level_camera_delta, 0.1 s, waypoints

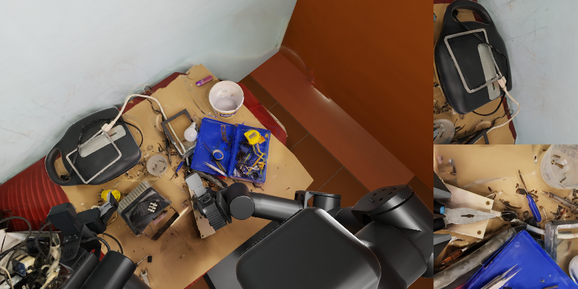R -61 981 106, -24 90 37, 84 0 54, 42. L -373 752 74, -26 56 79, 95 2 30, 107. Camera 1033, 0 95 30, 100 0 0

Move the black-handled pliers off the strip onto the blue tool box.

R500500500500500499458
